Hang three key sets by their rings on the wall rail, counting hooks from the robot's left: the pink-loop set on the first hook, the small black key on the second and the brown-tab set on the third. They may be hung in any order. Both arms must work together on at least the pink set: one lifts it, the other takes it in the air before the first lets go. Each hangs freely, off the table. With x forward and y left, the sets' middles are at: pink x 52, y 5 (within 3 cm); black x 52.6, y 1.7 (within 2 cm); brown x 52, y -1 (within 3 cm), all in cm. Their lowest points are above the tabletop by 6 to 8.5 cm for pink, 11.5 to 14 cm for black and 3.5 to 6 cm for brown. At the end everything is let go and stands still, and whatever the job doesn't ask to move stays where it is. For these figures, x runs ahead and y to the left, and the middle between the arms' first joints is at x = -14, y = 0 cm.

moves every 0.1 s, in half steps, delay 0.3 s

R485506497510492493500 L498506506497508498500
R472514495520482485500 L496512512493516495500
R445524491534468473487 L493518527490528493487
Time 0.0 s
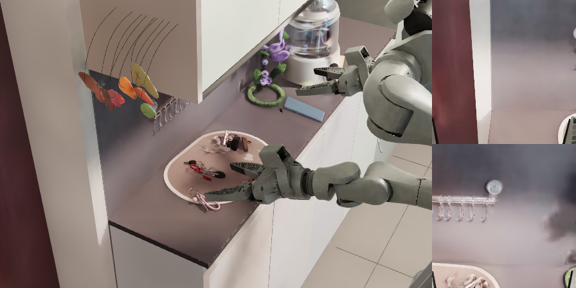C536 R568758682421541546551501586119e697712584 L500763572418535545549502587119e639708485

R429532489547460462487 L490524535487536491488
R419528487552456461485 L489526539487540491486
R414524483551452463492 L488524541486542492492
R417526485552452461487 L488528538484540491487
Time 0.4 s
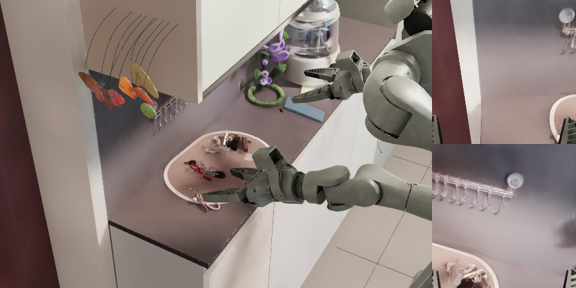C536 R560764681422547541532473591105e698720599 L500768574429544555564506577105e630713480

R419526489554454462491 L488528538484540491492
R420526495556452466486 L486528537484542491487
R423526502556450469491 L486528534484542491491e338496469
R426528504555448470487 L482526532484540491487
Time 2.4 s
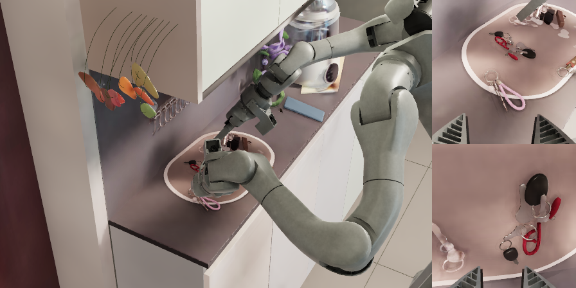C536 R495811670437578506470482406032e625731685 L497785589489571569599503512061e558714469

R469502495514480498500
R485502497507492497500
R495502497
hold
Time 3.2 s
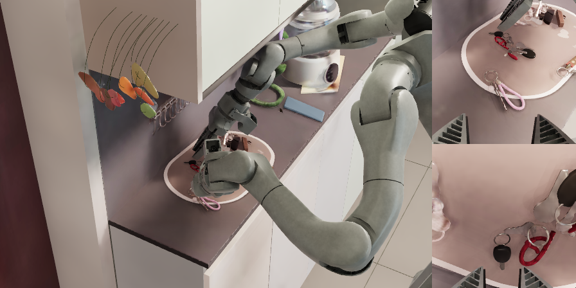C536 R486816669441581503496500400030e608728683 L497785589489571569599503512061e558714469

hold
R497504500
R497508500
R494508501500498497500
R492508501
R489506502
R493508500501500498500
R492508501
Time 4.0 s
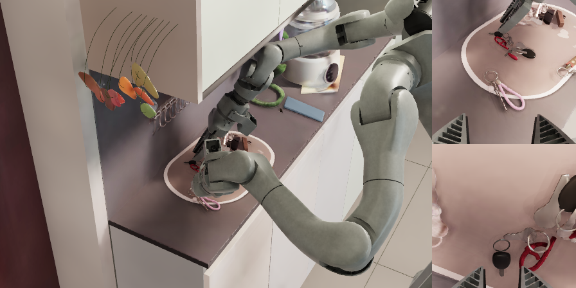C536 R485817669443582502496500400030e606728682 L497785589489571569599503512061e558714469

R492508501500500497500
R492508501
R492506501
R493508500501500498500
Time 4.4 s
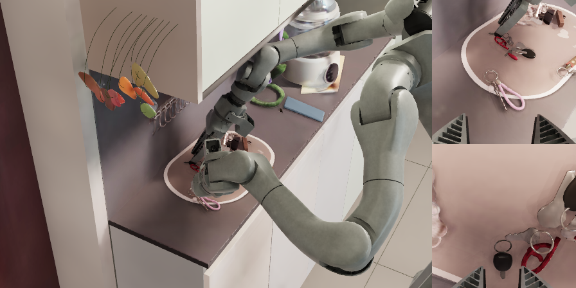C536 R484820669444583502496500400030e604728681 L497785589489571569599503512061e558714469

R493506500
R493504500
R494508501
R492508501
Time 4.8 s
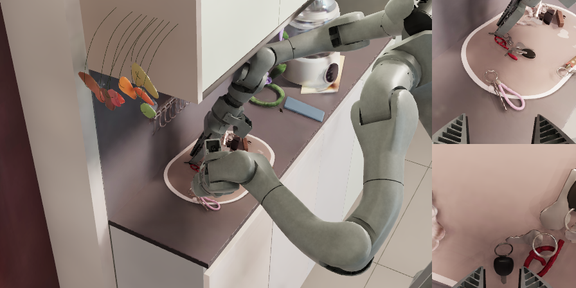C536 R483821669445583502495500400030e602727679 L497785589489571569599503512061e558714469

R491504499
R493502500
R494502501
R497504500
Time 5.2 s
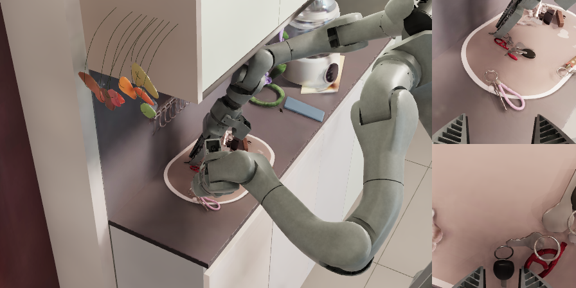C536 R482823669445584503495500400030e600728678 L497785589489571569599503512061e558714469

R497504500
R497504500
R498506499
R498506499
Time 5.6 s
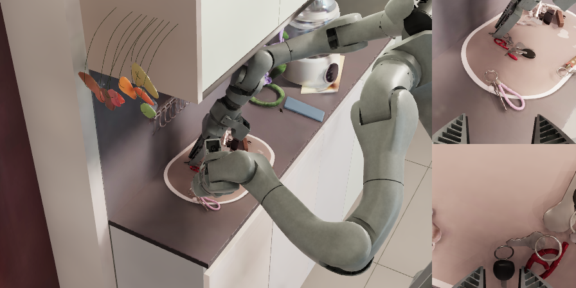C536 R482823669445584503495500400030e600728678 L497785589489571569599503512061e558714469

R500500500
hold
R500498500
hold
R502500501500500500495
R502500501500500500495
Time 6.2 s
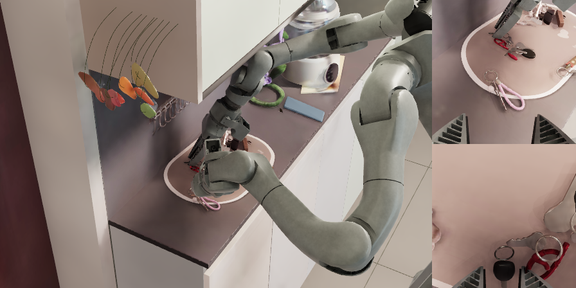C536 R482823669445584502496500400030e600728678 L497785589489571569599503512061e558714469

R502500501500500500495
R502500501500500500495
R500502500500500500495
R500502500500500500495
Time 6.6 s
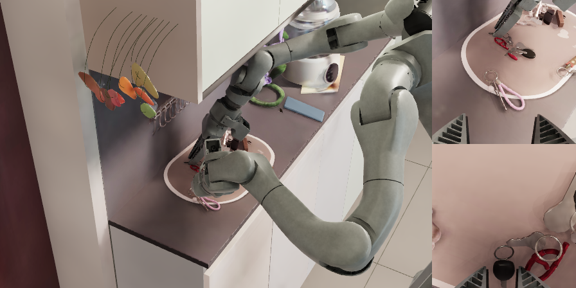C536 R482823669445583502496500400023e600728678 L497785589489571569599503512061e558714469

R500500500500500500495
R499500502500500500495
R500500500500500500495
R500500500500500500507
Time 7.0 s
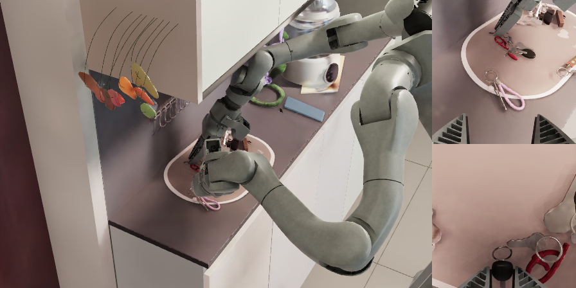C536 R482823669445584502496500400018e600728678 L497785589489571569599503512061e558714469

hold
hold
hold
R497492500500500503500
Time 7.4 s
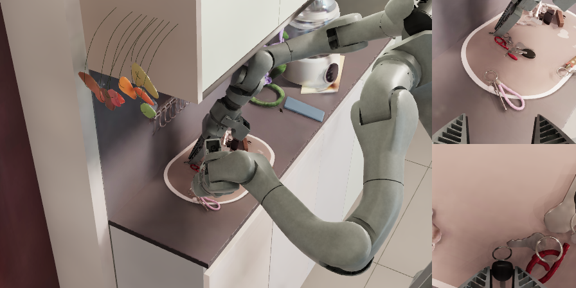C536 R482823669445583502496500400018e601728678 L497785589489571569599503512061e558714469

R494484501501500506500
R497466500495508514500
R500452497489516522500
R511458491479532519500
R516466487468544517500
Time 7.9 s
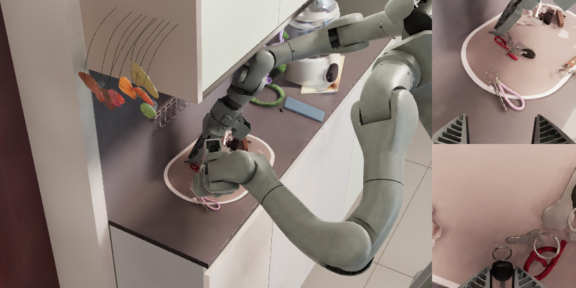C536 R481819669441581503494499400018e604729679 L497785589489571569599503512061e558714469

R516472484460556515500
R517480483455562512500
R516482477453564511500
R514480473452564513500
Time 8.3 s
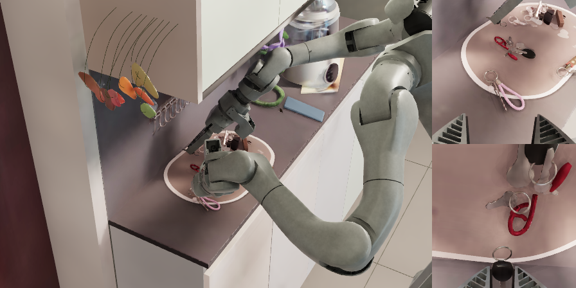C536 R482809668431572507466477409018e616735678 L497785589489571569599503512061e558714469

R514478470451564514500
R511480471450564516500
R506478470447562516500
R505478472447560516500
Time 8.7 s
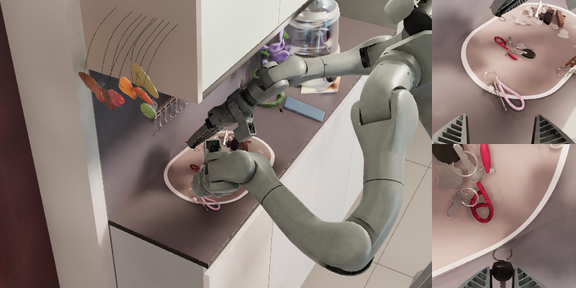C536 R483803666430569517435448445018e625745668 L497785590490571569599503512061e558714469

R501474474446560518500
R499472474445562520500
R496472478445562522500
R495472477445560522500
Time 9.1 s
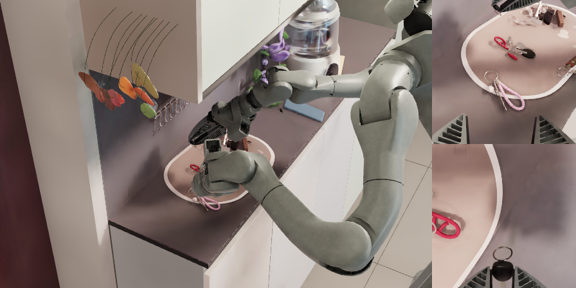C536 R483798662430568523430428499018e628753651 L497785590490571569599503512061e558714469

R493470478445560522500
R491468481445560522500
R489472485445560522500 L503520517501488498500
R486474485447560523500 L507538532501476498500
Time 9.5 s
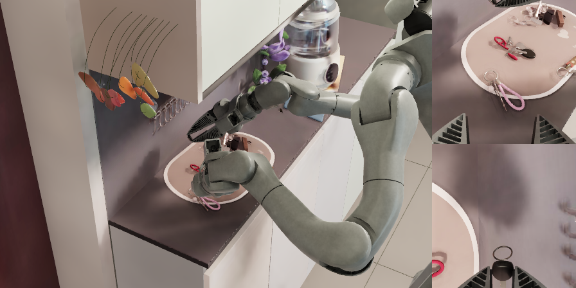C536 R482791660431566528453429552018e625755629 L497785590490571569599503512061e559715469

R482478484445558525500 L512560555502460501488
R479480485444558527500e448444407 L514576571503448502488
R478480487444558527500e449442427 L512578577503444502489
R477478494447558526500 L509578577504442501495
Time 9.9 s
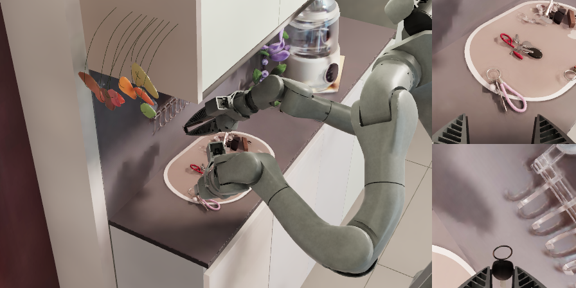C536 R479785659432566534494450586018e616749608 L499794596479572567596503527053e564725475

R476478495454550524500 L506568571504446501495
R479474505457550523500 L506566561503452500500
R484476508467538518500 L503546541503466500500
R490480507475530514500 L501530526503478500500
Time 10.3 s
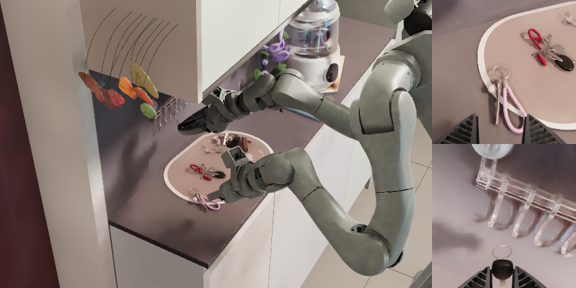C536 R474783657433566535534485593018e608742597 L502811612454571554579504561041e579746493

R493482507490516507500 L495514507499490502500e512506518
R495490504 L498508499e499500502
R496494499 L497502498
R494494498
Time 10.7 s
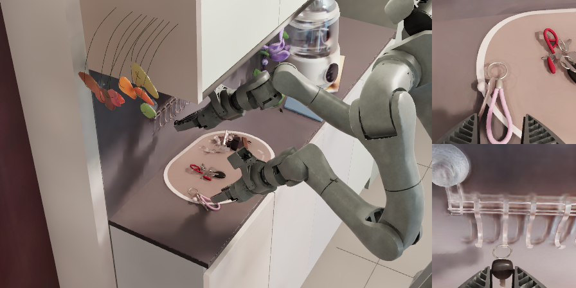C536 R473780659435566538552503585018e605741599 L502817618446570547568503574040e588753506

R496494499 L501504498
R497496500 L503504500
L503504500
hold
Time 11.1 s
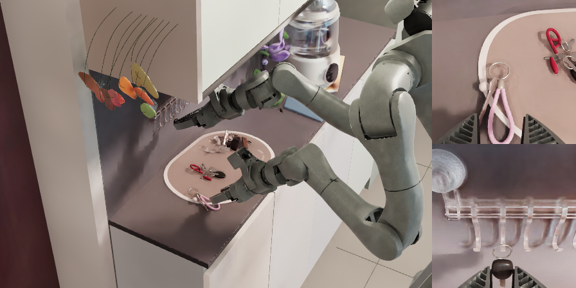C536 R472780659435566537552504585018e605741599 L502817618445570547567504574040e588753507

hold
hold
hold
R495510504
